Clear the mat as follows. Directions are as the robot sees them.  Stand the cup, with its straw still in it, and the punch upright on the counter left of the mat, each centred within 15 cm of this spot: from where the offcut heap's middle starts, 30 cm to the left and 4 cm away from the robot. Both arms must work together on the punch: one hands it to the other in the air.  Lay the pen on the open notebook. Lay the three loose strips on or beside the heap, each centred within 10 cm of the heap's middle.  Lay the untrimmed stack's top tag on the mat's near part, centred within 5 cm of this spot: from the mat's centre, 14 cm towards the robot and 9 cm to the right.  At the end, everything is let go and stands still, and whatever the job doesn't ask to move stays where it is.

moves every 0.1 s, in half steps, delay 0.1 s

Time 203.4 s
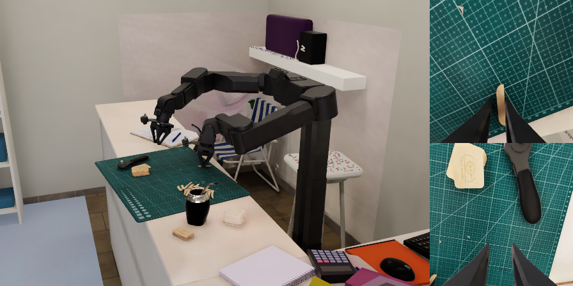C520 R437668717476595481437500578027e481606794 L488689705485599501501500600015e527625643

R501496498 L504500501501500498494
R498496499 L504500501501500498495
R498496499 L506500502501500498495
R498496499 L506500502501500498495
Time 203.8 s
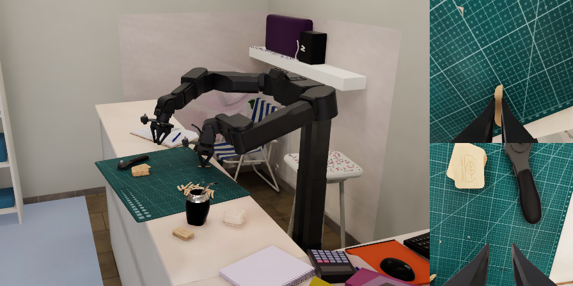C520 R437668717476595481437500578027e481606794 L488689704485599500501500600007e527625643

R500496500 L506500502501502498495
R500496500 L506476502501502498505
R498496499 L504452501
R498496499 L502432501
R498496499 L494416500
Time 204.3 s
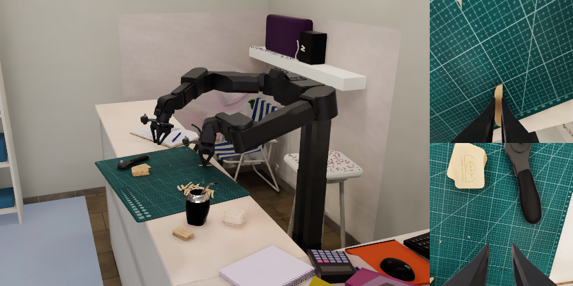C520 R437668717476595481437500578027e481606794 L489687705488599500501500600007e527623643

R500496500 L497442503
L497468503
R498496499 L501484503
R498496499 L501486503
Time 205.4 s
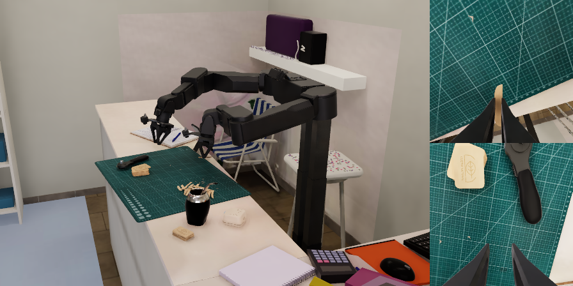C520 R437668717476595481437500578027e481606794 L489679705487599501502500600007e527616643

R498496499 L497492497
R498496499 L497492497
R500496500 L497492497
R500496500 L497492497
R498496499 L497492497
R498496499 L499496497
L500498496
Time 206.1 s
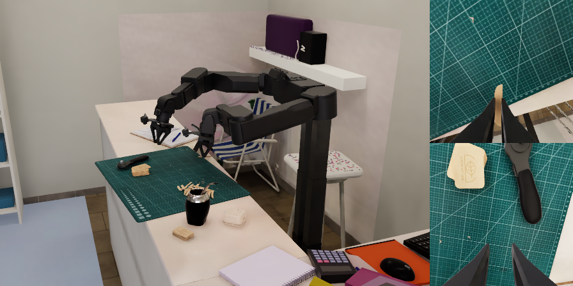C520 R437668717476595481437500578027e481606794 L489678705486599501502500600007e527616643

hold
hold
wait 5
L499490470
L499480442
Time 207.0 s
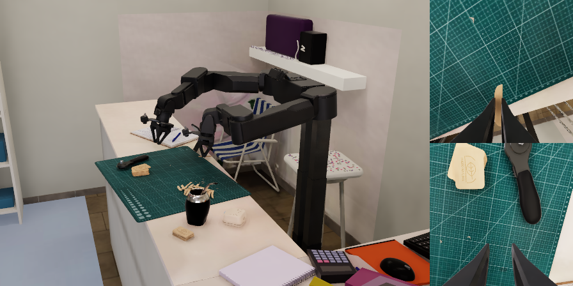C520 R437668717476595481437500578027e481606794 L489678705487599501503499600007e528615642

L494474421
L492476418
L497480428
L497482428e540462455
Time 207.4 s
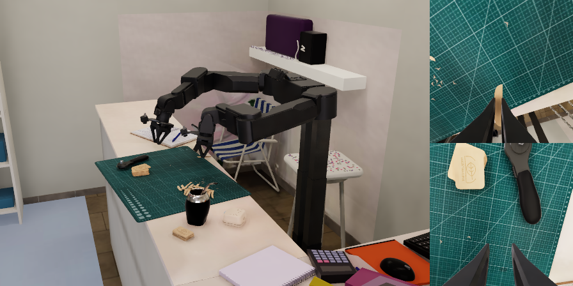C520 R437668717476595481437500578027e481606794 L488674693486599501502500600007e533611633

L496484426e542460458
L491484415494496504500
L496496415496494500500
L496506413
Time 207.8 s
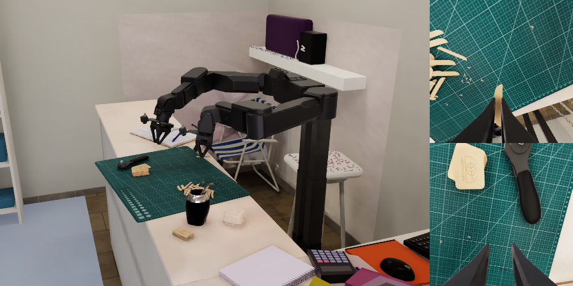C520 R437668717476595481437500578027e481606794 L488669679486599502503498600007e542605624

L493506412
L493506412497494501500
L493518412497494501500
L495528412496494500500e533492476
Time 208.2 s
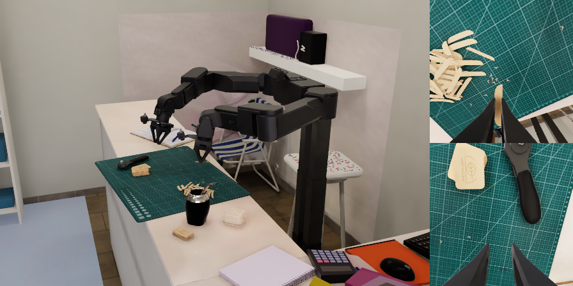C520 R437668717476595481437500578027e481606794 L487669667486599503504498600007e549604617

L497534418496494499500e526494482
L500522442495494496500
L497526458496494499500
L498536471
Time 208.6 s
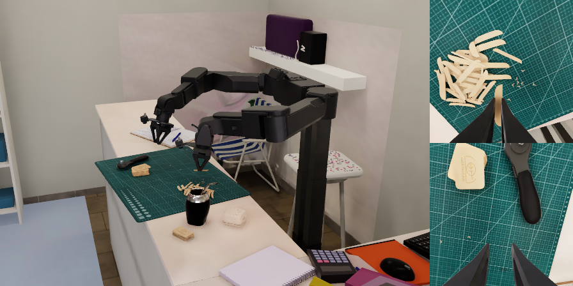C520 R437668717476595481437500578027e481606794 L487672654486599502502498600007e555603613

L499542468
L504546467
L505542470
L504534474
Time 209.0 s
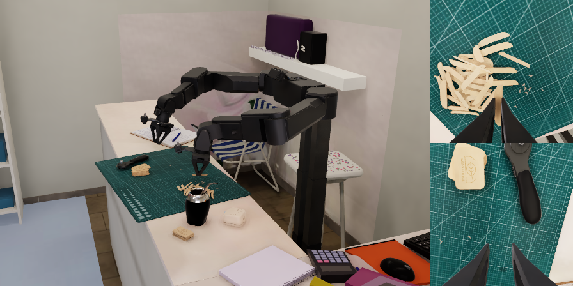C520 R437668717476595481437500578027e481606794 L486677652485599502503498600007e555605613

L505530476
L505530476
L505530481
L504532482
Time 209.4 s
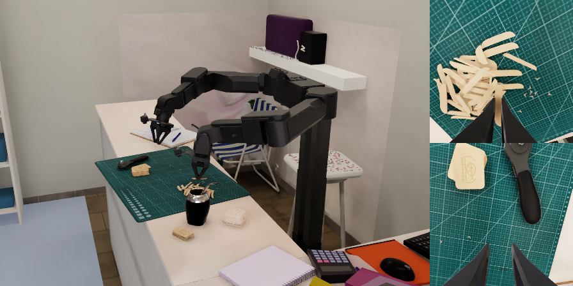C520 R437668717476595481437500578027e481606794 L485679650485599502503498600007e555606613

L506528485
L506524485
L505518487
L503516486
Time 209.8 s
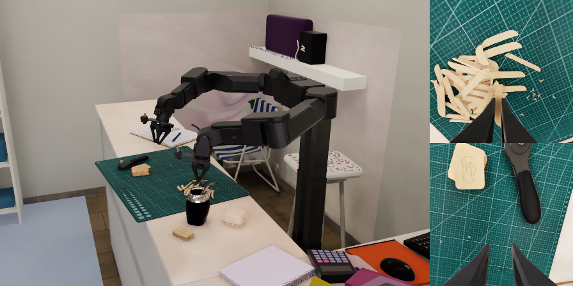C520 R437668717476595481437500578027e481606794 L486681650485599502502498600007e555607613

L505516487
L505516487
L505516487
L505516487
L505516487
L504514491
L501508492
L500502496
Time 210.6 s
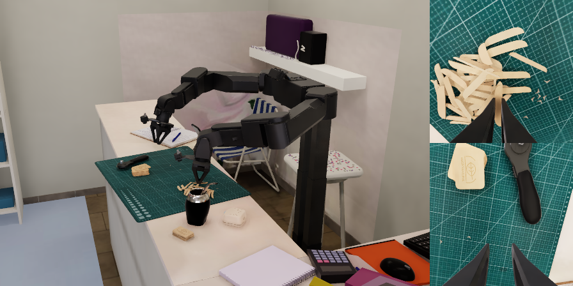C520 R437668717476595481437500578027e481606794 L486683648486599501502499600007e555608612

hold
hold
R495512473500500500540 L499502497499500502522
R489524444500500500540 L501502498500500500522
R491526450500500500535 L503502499500500500514
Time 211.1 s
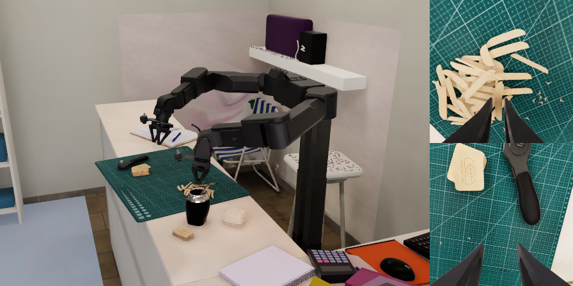C520 R436668715475595481438500578051e481606792 L486683648485599501501499600020e556608612

R495530451501500498516 L507474494
R490542458503502497507 L515444489
R485546466503504497500 L511434487
R494546453 L516434480
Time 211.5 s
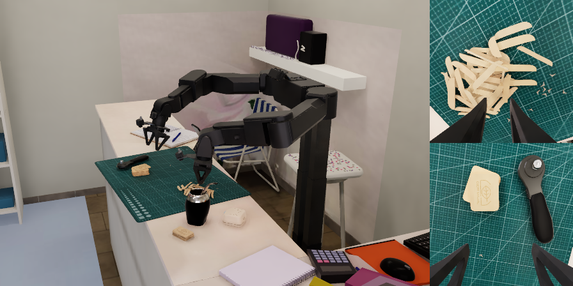C520 R433669705474594480437500578076e480607781 L488679645487599500500500600028e558606611

R493546450 L532446478
R490546458 L535454475
R496538483 L535452470
R497528503 L539456470
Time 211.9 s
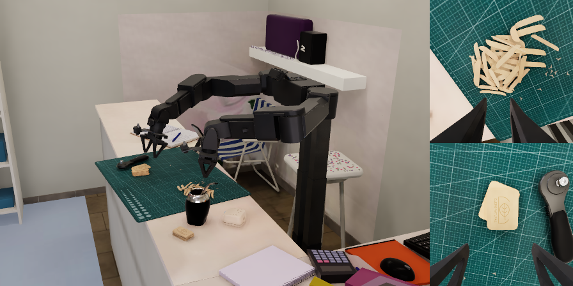C520 R432673695475595479436500577076e480609771 L493671639486599499500501600028e566601607

R499522508 L537460471
R499522508 L537458465e554466486
R499522508 L537460471e550464491
R502522507 L535460468
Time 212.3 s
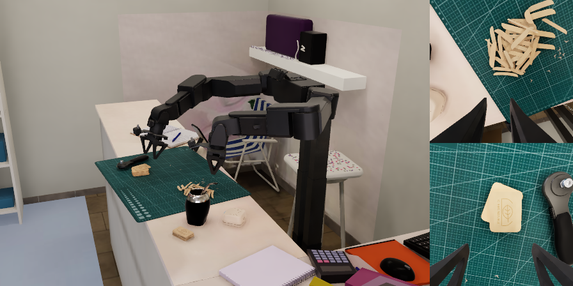C520 R433673693475595479436500577076e480610770 L501663631486599500501500600028e578597603

R501522509 L523478483
R502522507 L519484490
R502522507 L517482494
R502522507 L518478487e523476500
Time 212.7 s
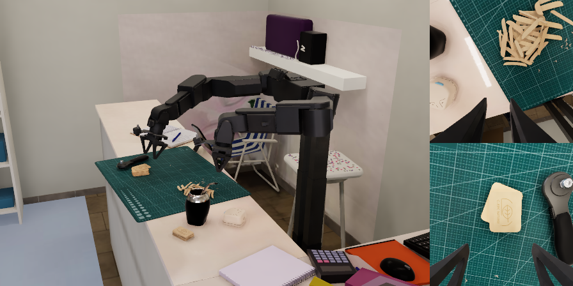C520 R432673693475595479436500577076e480610770 L506659626486599500501500600028e585594602

R502522507 L518482487e521474501
R502522507 L513484494
R502520505 L510486497
R499512504 L511488498
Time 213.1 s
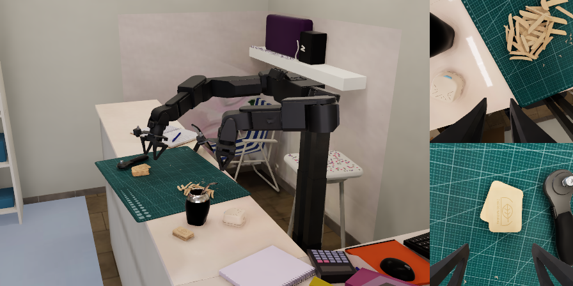C520 R433675694476595480437500577076e480611770 L509657623485599500501500600028e589591602

R497504503 L510486497
L510486497e512482502
L506488500e507482505
L504490501
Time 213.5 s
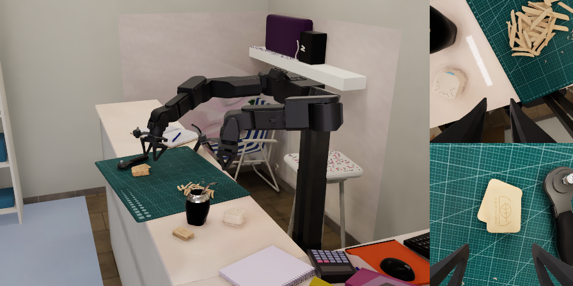C520 R432676694476595480437500578076e480611770 L510656621486599500501500600028e591590602

L502496507
L502496505
L502496507
L502496507
L502496507
L502496507
L500496506
L500496506
L500496504
L500496504
L500496504
L500496504
R494512498 L500496504
R491526496 L500496504
R490524503
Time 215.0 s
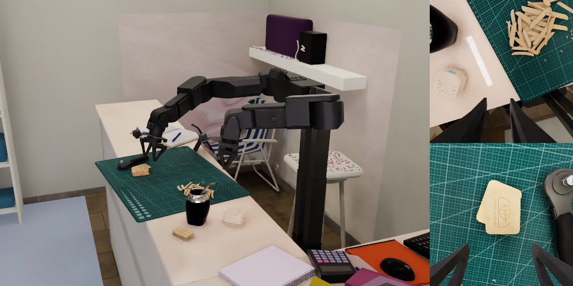C520 R431677695475595480437500578076e480612769 L511655622486599500501500600028e591589602

R497522497
R497518490
R495520492
R498516495
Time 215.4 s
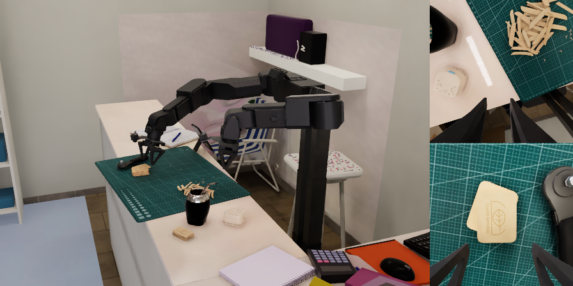C520 R429681695475595480437500578076e480614768 L511655622486599500501500600028e591588602

R499512497
R498510495
R498514493
R500518494
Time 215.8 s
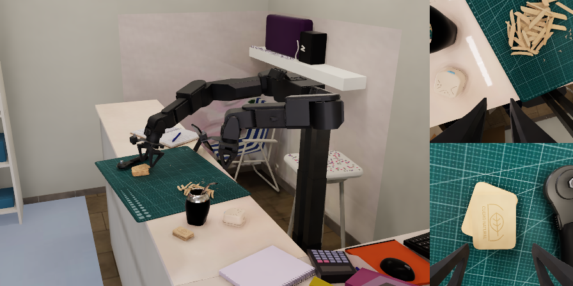C520 R428684695475595480438500578076e481616767 L511655622486599500501500600028e591588602

R500516494
R500508496
R501502496
R502500494
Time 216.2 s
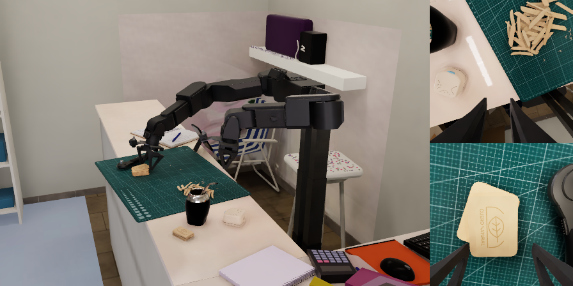C520 R428686694476595480438500578076e481617766 L511655622486599500501500600028e591588602

R502500494
R504500495
R504500495
R504500495
R504500495
R504500495
R504500495
R504500495
R503498497
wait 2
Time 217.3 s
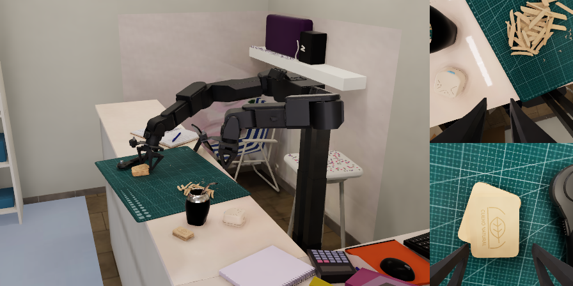C520 R428686694475595481438500578076e481617765 L511655622486599500501500600028e591588602

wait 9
R500500500
hold
hold
hold
hold
hold
R501500498500500500495
R501500498500500500495
R500500500500500500493
R500500500500500500493
R500500500500500500493
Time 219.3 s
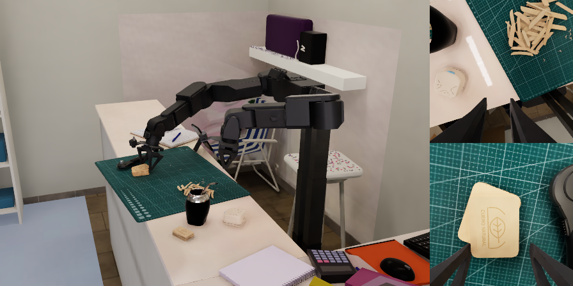C520 R428686694475595481438500578068e481617765 L511655622486599500501500600028e591588602

R500500500500500500493
R500500500500500500493
R500500500500500500493
R500500500500500500493
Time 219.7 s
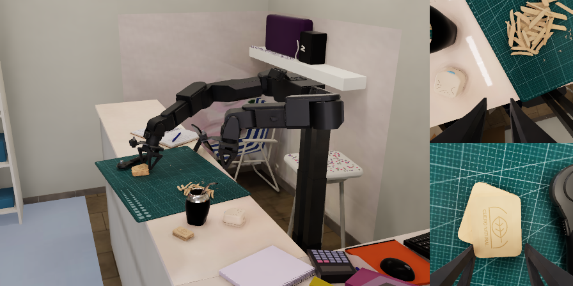C520 R428686694475595481438500578057e481617765 L511655622486599500501500600028e591588602

R500500500500500500493
R500500500500500500493
R500500500500500500493
R500500500500500500495
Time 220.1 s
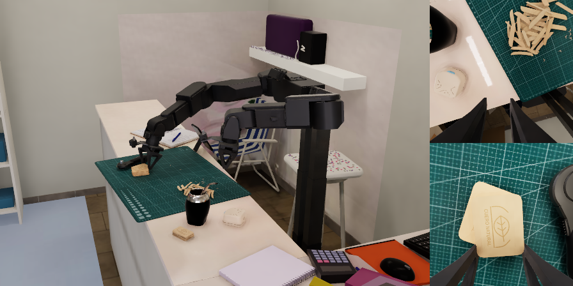C520 R428686694475595481438500578051e481617765 L511655622486599500501500600028e591588602

R500500500500500500495
R500480500500500500506
R500462500
R503450497
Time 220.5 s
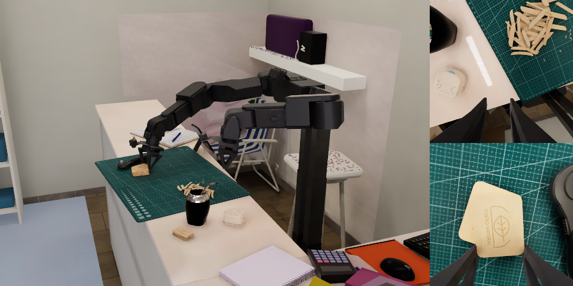C520 R429686694476595481438500578051e481617765 L511655622486599500501500600028e591588602

R497436492
R491448496
R493472502
R497490503
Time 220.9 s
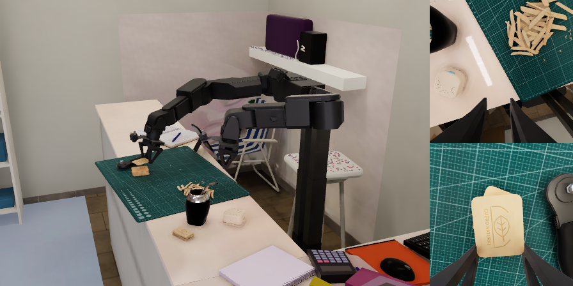C520 R429679693475595482437499577051e481613765 L511655622486599500501500600028e591588602

R497492501
R497492503
R497492503
R497492503
R497492503
R497492503
R497492501
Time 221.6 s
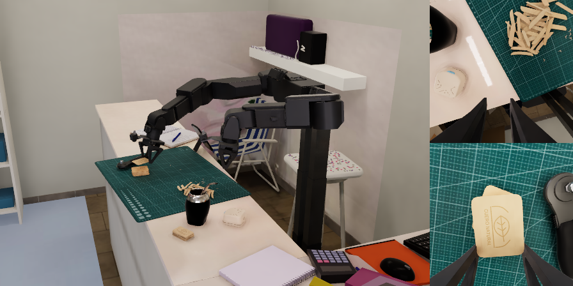C520 R429679693476595481437499578051e481613766 L511655622486599500501500600028e591588602

R498492499
R499492497
R499492497
R527490508
R555488519
R570490518498496499500
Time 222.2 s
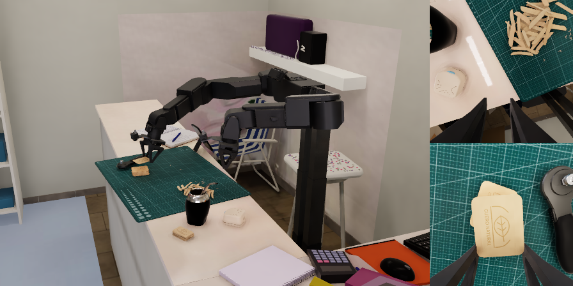C520 R431679696475595482439499579051e480613769 L511655622486599500501500600028e591588602

R577492512
R582492510
R577492512498494499500
R573492515
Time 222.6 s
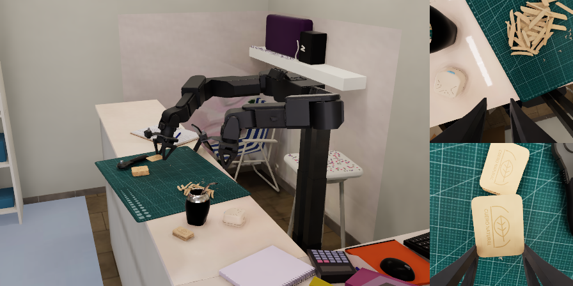C520 R445678701476595482440499580051e480612778 L511655622486599500501500600028e591588602

R575494518497498501500
R575498518
R577504516
R580510520
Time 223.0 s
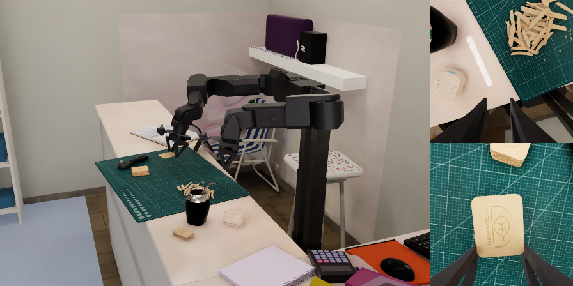C520 R457677705474595482441499580051e480612785 L511655622486599500501500600028e591588602

R578510519501496498500
R578518519
R580530520
R579538523502498494500
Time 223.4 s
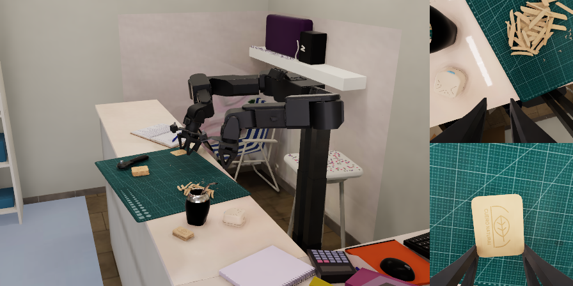C520 R470676709472594481441498581051e480613787 L511655622486599500501500600028e591588602

R552528515502498494500
R534532506
R523538507
R530548511
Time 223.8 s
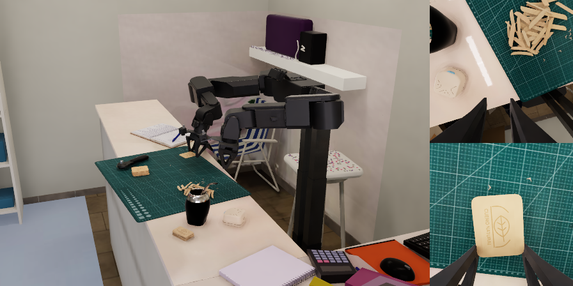C520 R477679711473595481441499580051e480616788 L511655622486599500501500600028e591588602

R527540508e503542503
R521532506
R521532508
R517526506
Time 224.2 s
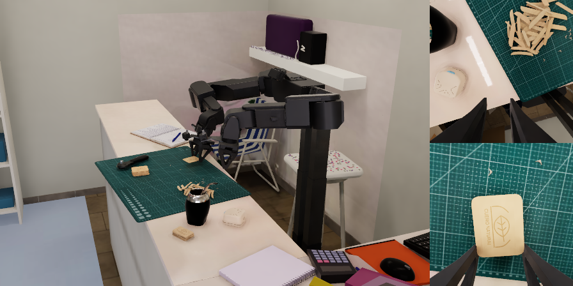C520 R481685712474595482440499580051e480622788 L511655622486599500501500600028e591588602

R513522505
R511526504
R507526503
R507524503
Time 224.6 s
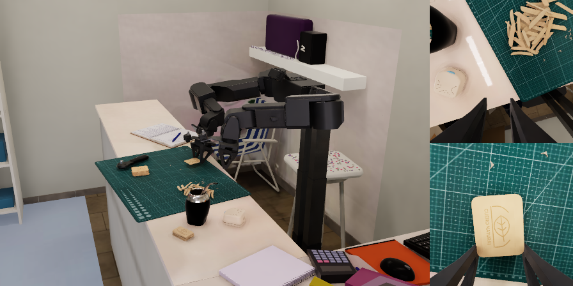C520 R482687713474595481440499580051e480624788 L511655622486599500501500600028e591588602

R505520504
R503516503
R503514503
R503514503
R503514503
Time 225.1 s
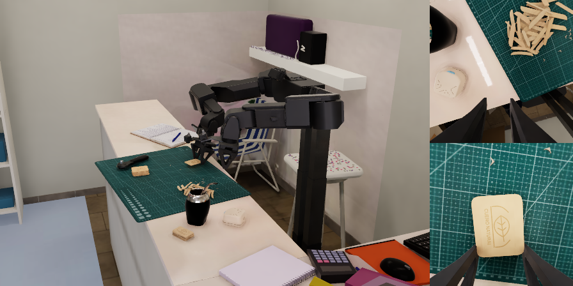C520 R483688713474595481440500580051e480625788 L511655622486599500501500600028e591588602

R503512503
R499506502
R502506501
R502506501
R502506501
R502506501
R502506501
R502506501
R502506501
R502506501
R502506501
R501506503500500500521
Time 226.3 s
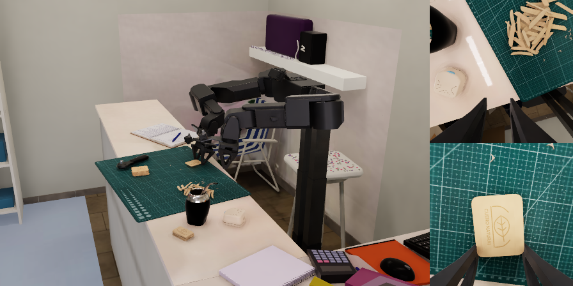C520 R483689713475595481440500580051e480626788 L511655622486599500501500600028e591588602

R502506501500500500521
R504506501501500498513
R506506500
R506506500
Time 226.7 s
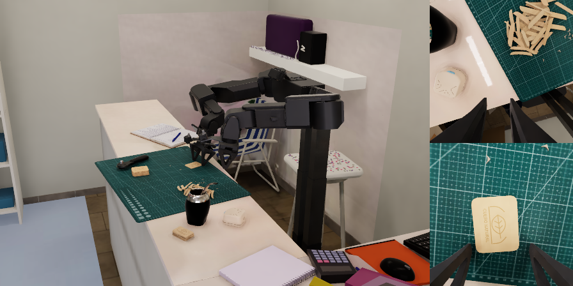C520 R482689713474595481441500581070e480625789 L511655622486599500501500600028e591588602

R506506500
R506506500
R502460501
R497412503
R478372500
R456348496493498508500
R469402497495500507500
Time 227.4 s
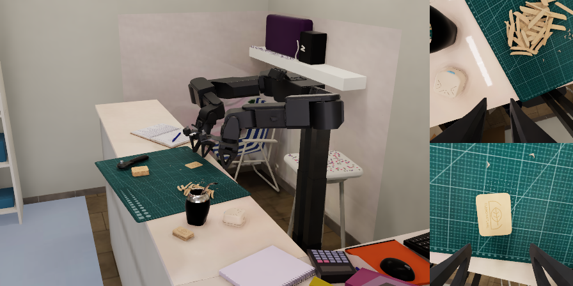C520 R483680715478596484441499580070e480618789 L511655622486599500501500600028e591588602

R484458498496502505500
R498486495
R501492496
R501492496
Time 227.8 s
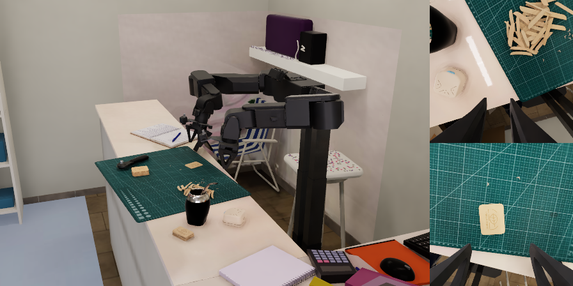C520 R479668715475595482440500580070e480609792 L511655622486599500501500600028e591588602

R501492496
R501492496
R501494496
R501494496
R501494498
R501494498
R501494498
R501494498
R498494499
R498496499
R499496497
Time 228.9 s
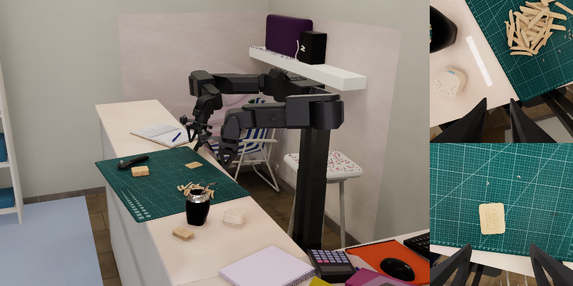C520 R479668715475595482440500580070e480609792 L511655622486599500501500600028e591588602

R501496498
R501496498
R498496499
R498496499
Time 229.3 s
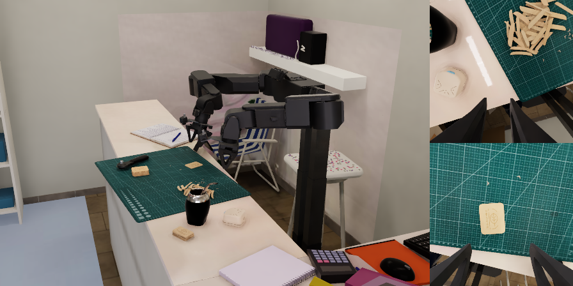C520 R479668715475595482440500580070e480609792 L511655622486599500501500600028e591588602

R499496497
R501496498
R501494498
R498494499
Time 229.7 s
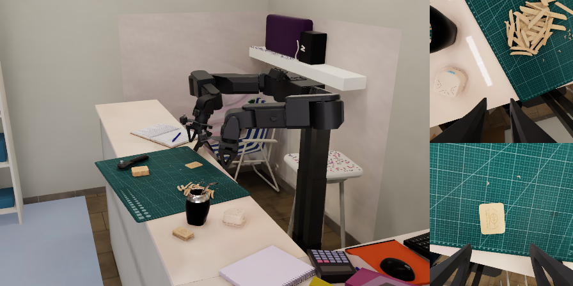C520 R479668715475595482440500580070e480609792 L511655622486599500501500600028e591588602

R498496499
hold
R501496498
R499496497
R499496497
done
